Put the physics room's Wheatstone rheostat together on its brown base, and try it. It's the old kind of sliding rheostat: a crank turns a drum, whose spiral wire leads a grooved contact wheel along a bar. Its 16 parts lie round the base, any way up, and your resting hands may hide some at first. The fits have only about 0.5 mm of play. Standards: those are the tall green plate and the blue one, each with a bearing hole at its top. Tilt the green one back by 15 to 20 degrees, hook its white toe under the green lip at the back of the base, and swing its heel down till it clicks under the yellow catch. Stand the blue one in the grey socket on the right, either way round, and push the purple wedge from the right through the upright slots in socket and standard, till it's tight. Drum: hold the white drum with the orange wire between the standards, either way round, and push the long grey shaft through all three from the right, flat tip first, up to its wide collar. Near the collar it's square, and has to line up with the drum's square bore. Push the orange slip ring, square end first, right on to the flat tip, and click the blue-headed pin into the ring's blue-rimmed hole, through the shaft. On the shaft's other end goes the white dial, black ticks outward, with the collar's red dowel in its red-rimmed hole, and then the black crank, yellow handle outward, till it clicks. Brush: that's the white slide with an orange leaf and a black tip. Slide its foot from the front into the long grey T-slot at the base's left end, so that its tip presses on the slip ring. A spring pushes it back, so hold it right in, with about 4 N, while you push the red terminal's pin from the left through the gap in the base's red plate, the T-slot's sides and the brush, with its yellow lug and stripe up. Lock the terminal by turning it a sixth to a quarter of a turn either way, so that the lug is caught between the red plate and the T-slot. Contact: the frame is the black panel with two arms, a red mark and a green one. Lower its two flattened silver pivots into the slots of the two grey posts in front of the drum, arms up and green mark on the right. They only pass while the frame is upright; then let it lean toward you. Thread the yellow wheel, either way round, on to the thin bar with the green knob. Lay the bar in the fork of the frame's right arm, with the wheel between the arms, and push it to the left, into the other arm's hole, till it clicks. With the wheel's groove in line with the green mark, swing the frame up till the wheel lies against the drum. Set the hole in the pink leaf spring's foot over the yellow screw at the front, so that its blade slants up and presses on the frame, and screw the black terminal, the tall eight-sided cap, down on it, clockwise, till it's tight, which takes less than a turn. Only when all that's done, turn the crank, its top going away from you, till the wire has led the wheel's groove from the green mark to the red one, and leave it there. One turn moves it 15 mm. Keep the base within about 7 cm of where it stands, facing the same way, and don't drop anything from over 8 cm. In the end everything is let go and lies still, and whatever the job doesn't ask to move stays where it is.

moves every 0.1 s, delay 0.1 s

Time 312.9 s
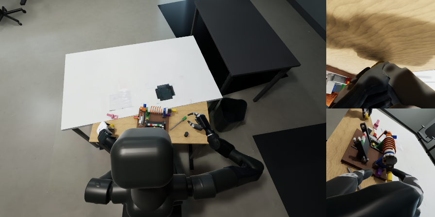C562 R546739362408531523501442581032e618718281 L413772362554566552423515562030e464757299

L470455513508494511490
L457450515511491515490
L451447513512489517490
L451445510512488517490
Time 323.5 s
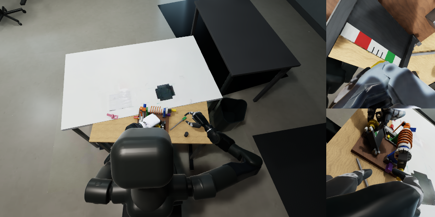C562 R542748366416554504473451583032e616715290 L498760354545586476573480565029e430761298

R498513532496489478500
R501515533494490478500e483492538
R501517531493490478500
R502519525492491480500
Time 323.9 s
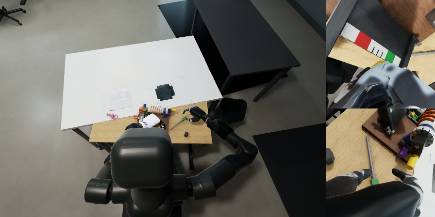C562 R544758375438577486448474581032e611711303 L498760354545586476573480565029e430761298

R503519520491491480500
R504520514491492483500
R502520511493494486500
R498518506497496492500
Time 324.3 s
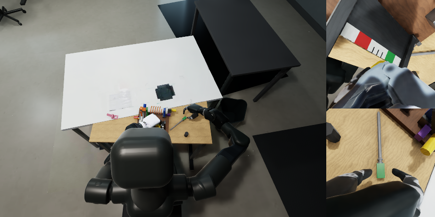C562 R547768380460587470437498578032e604710313 L498760354545586476573480565029e430761298

R494517501499498497500
R495510499
R498505499
hold
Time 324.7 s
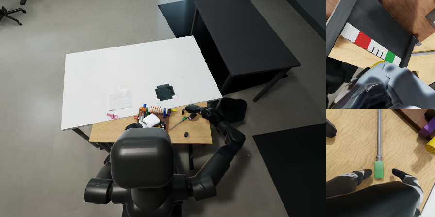C562 R545772380463588469435500576032e600711316 L498760354545586476573480565029e430761298

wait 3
R500509499
R500516498
R499519496
R498517496499500499500
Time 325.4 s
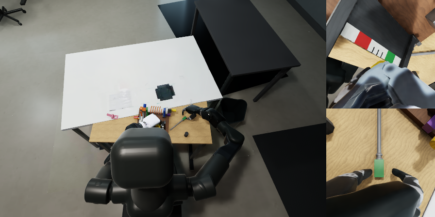C562 R545776380464588469436500577032e600713316 L498760354545586476573480565029e430761298

R498509497
R498503499
hold
hold
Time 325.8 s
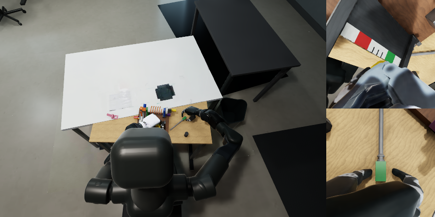C562 R545779379464588469435501576032e599714316 L498760354545586476573480565029e430761298

R500500500500500500470
R500500500500500500470
R500500500500500500489
R500500500500500500489
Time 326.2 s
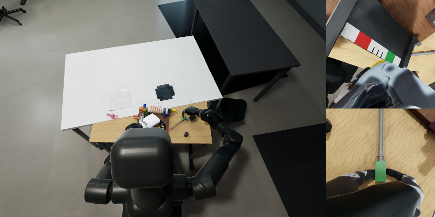C562 R545779379464588469435501576016e599714316 L498760354545586476573480565029e430761298

R500500500500500500489
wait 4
R499490500
R498481499
R503470494503501501490
R511463490506502502490
R520461480514506505490
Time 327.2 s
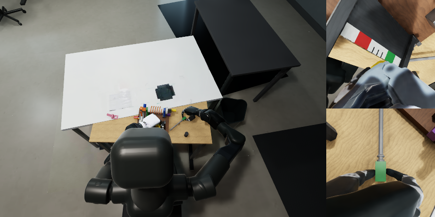C562 R544771377463588471435498576016e605710311 L498760354545586476573480565029e430761298

R527463471521509507490
R518467462520510511490
R505470460516509514490
R494478469516509516490
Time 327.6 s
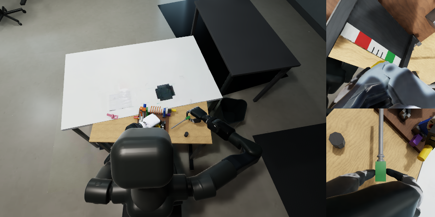C562 R547754368446584503449464578016e616707296 L498760354545586476573480565029e430761298

R491487478515510516490
R497501485514513514490
R501508489515515513490e494543471
R504515487515517511490e489551468
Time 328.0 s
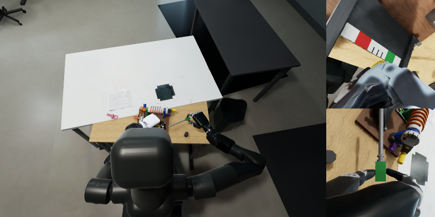C562 R546748365435570530468439573016e618713285 L498760354545586476573480565029e430761298

R507522485514519510490
R507528478513519507490
R506530474513520505490
R501529473510517503490e467554456
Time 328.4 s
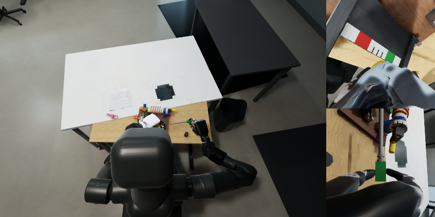C562 R550753359442550565493418557016e611733272 L498760354545586476573480565029e430761298

R495527475506514502490e458554449
R490522481503511502490
R485519484500509502490
R484511492499505502490e466528476
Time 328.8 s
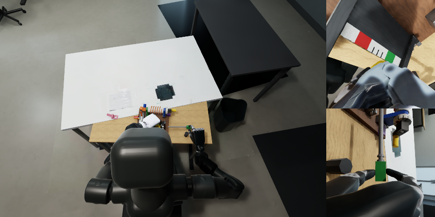C562 R547760352453545576498413550016e599749259 L498760354545586476573480565029e430761298

R486506497499503503490
R491503499
R496501500e493505496
hold
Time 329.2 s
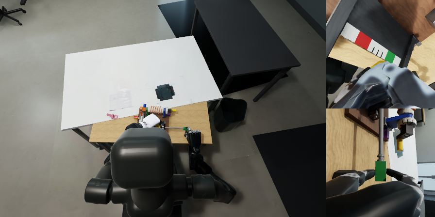C562 R543761352454544577502414550016e592755255 L498760354545586476573480565029e430761298

hold
hold
hold
hold
R502500499499500499490 L501500500500499501490
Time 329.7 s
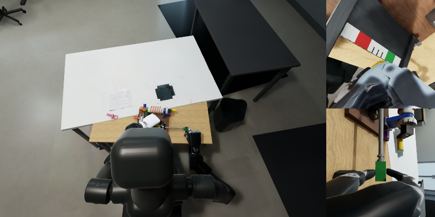C562 R543761352454544577502414551016e592755254 L498760354545586476573480565029e430761298

R503500499499500497490 L501499499500498502490
R503500499e493504490 L502499498500497503490
R503500500e488506488 L502500498500497504490e497496506
R502501499 L503500498e495496506
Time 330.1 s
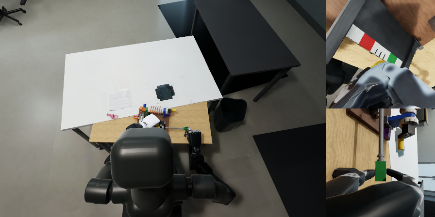C562 R544760352455546577499414551016e591755253 L498761353543587477571483569029e430761299

R499502498
L498498502
L499499502
hold
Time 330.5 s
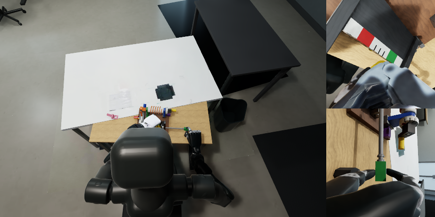C562 R544761352455546577500414551016e589757251 L498761353541588478571484568029e429760300

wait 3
R499499501
R497498501500500501490
R495497501e486508493
R492498501e480510491
R492500500
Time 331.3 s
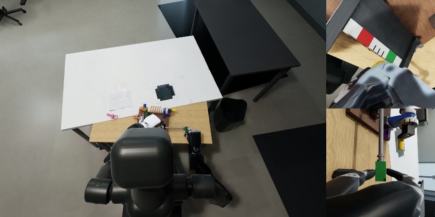C562 R543760352456546577499414551016e586758250 L498761353541588478571484568029e429760300

R492501499
R494500500e482508493
R493500500e478509491
R492500500
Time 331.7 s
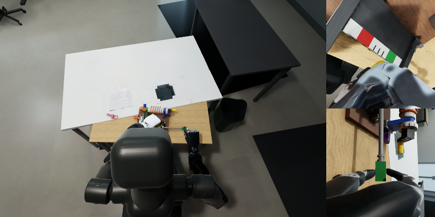C562 R540760352455546577499414551016e581761248 L498761353541588478571484568029e429760300

R492501500
R492500501e480507495
R492500501e477508494
R493501500
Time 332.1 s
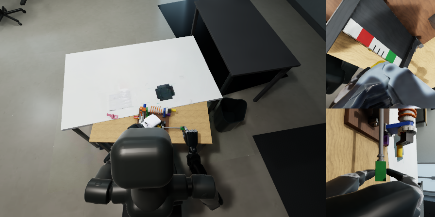C562 R537760352455546577499414551016e575763246 L498761353541588478571484568029e429760300

R493501500
R494500500
R493500500e484504497
R492500501e482505497
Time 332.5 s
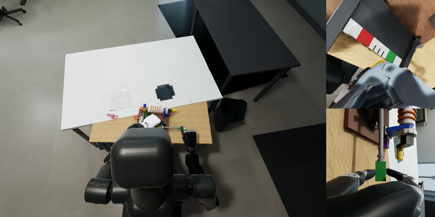C562 R535760352455546577499414551016e570765245 L498761353541588478571484568029e429760300

R492500501
R492500500
R492500500
R493500501
